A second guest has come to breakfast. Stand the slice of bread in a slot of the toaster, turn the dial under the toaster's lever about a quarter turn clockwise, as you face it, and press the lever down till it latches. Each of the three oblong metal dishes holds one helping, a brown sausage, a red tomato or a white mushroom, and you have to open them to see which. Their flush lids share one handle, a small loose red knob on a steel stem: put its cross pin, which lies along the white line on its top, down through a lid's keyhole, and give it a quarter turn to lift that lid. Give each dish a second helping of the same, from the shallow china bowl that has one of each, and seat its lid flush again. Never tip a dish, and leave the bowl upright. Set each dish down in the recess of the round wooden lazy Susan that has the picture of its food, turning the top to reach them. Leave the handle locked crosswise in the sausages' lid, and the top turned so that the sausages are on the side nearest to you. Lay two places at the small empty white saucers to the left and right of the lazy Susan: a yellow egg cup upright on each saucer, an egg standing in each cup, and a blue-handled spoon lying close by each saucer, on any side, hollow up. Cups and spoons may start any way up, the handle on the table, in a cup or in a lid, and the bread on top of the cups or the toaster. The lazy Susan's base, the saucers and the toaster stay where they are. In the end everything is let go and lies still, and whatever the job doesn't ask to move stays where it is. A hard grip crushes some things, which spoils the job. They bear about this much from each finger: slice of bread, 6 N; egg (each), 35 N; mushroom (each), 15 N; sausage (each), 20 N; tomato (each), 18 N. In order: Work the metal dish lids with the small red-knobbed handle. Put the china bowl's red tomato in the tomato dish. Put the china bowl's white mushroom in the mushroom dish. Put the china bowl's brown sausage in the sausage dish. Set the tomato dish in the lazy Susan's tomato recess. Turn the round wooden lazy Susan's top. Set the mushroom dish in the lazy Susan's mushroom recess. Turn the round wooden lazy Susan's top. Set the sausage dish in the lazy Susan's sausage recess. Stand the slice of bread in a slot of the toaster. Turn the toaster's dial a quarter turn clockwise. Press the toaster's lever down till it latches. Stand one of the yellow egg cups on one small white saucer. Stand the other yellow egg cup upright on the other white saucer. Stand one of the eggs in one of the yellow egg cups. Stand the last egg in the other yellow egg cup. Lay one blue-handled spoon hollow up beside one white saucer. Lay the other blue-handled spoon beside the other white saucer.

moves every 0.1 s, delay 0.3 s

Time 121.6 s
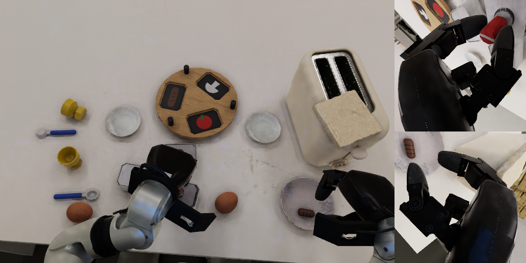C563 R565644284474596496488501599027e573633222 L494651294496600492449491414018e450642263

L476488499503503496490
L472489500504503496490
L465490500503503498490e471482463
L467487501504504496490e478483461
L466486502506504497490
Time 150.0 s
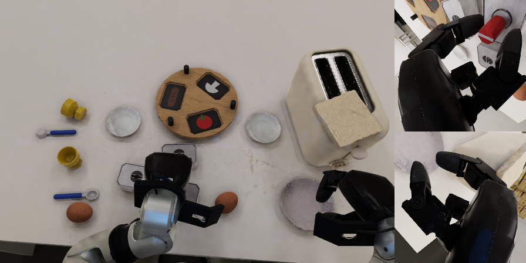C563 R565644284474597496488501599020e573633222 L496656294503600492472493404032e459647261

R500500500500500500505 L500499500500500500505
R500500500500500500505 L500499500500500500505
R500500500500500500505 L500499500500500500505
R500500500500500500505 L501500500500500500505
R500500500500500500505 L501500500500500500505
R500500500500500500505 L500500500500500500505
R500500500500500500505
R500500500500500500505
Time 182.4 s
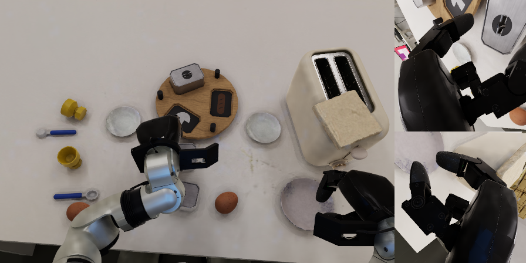C563 R565644284474597496488501599020e573633222 L495657317523597501503500400066e461639273

hold
hold
hold
L501507500
L502515500
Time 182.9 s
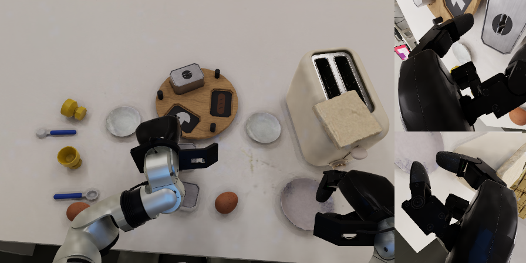C563 R565644284474597496488501599021e573633222 L495657317523597501504500400066e461640272

L504519500
L504517500
L504514501
L504513500e509509490
L504508500499501500460e508507493
L502503500500501501460
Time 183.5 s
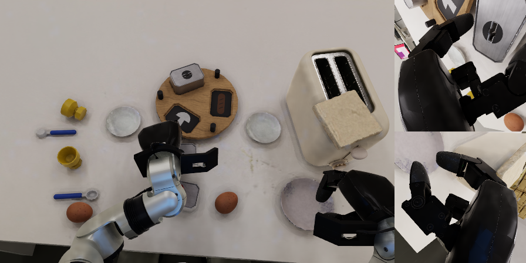C563 R565644284474597496488501599021e573633222 L495664317522597502505501400066e463643269

L501499501501501501460
L502499500500501500460
L502499499500501500460
L502499499500501500460
L503497500
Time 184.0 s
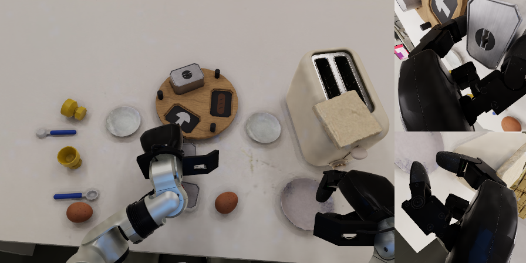C563 R565644284474597496488501599021e573633222 L496666317522598501505500400052e465645267

L503495501
L502491502
L501487502
L501479500
L500472498
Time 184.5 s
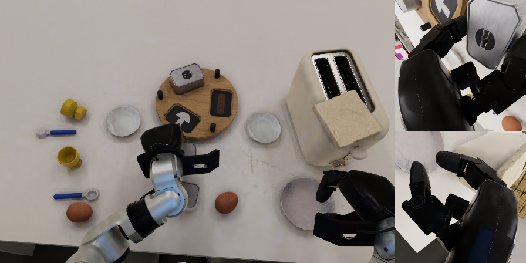C563 R565644284474597496488501599021e573633222 L496665317522597500505499400052e465644267

L500479498
L501490499e501500500
L501498499e503504497
L499498501
L498497502
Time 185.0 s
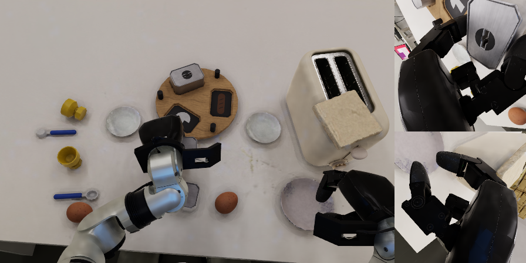C563 R565644284474597496488501599021e573633222 L496657317522598500504500400052e464641272

L499498502
L499499501
L499499501
hold
hold
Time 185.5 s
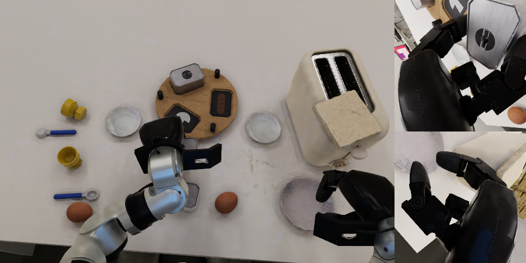C563 R565644284474597496488501599021e573633222 L496657317522597500504499400052e464641271

L500499510500508500490
L500498520500515500490
L501498525498521499490
L502499527498523499490
L502499527497523499490
L502499527497523498490
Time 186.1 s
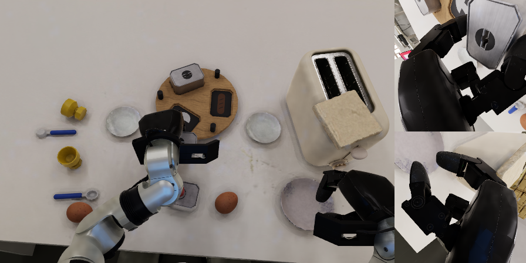C563 R565644284474597496488501599021e573633222 L496656322521598498491500400052e462640272

L501500516498515498490
L501500514498513498490
L501499515499513498490
L500498517499513499490
L500499510498508498490
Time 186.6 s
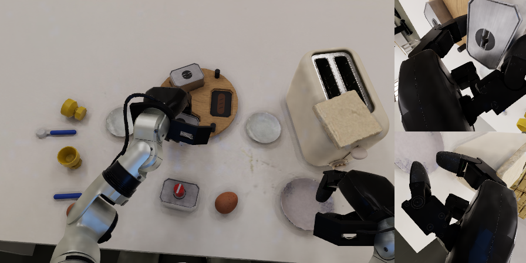C563 R565644284474597496488501599021e573633222 L496656332520598491465498406053e460635277

L500499508498507498490
L500497508499507498490
L501496510500507498490
L500497509499507498490
L500497509499506498490
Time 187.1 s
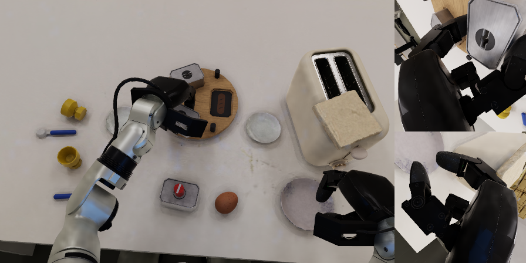C563 R565644284474597496488501599021e573633222 L496656337518598487451497413053e461630280

L502497508499507497490
L503498505499505497490
L502498502499503497490
L503497501
L504495501
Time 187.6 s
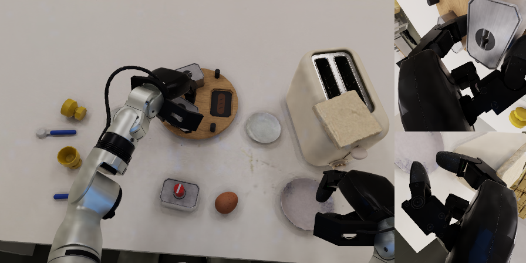C563 R565644284474597496488501599021e573633222 L496656341516598485442497418053e463624284

L503495501
L504495501
L503495501
L501497501
hold
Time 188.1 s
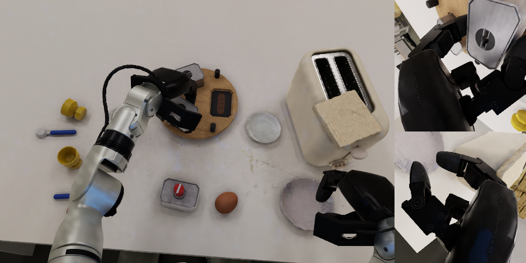C563 R565644284474597496488501599021e573633222 L496656341517597484441497419053e464623284

hold
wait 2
L500503500500498500490
L500506500500497499490
L499508500500497499490
L501508499
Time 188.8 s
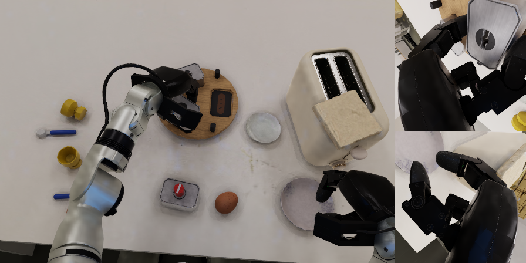C563 R565644284474597496488501599021e573633222 L496655341518597484441498419053e464623284

L501508499
L500509498
L499509498
L500509498
L500509499
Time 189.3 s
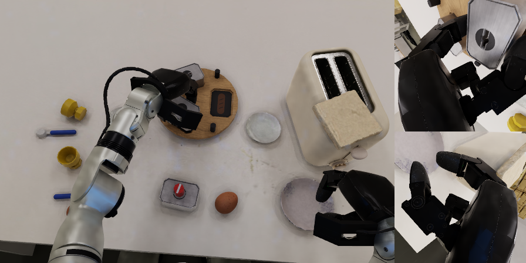C563 R565644284474597496488501599021e573633222 L496657341520597485444499417053e464624284

L500509499
L500509499
L501506499
L501505499500501502520
L500504498500501502520
